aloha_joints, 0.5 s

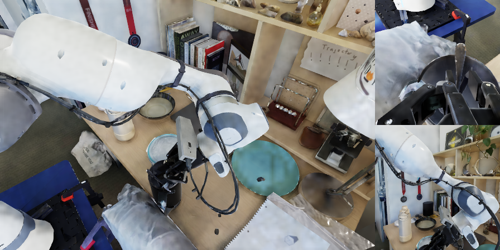R joints -20 32 -5 -93 9 74 7, 426 -147 180, -65 43 -63, 57 82 -1, 25. Camera 273 -454 744, 44 53 -72, 77 -64 0
[-0.342, 0.560, -0.093, -1.626, 0.162, 1.294, 0.123, 0.29]

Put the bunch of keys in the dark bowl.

[-0.308, 0.493, -0.079, -1.591, 0.174, 1.295, 0.138, 0.28]
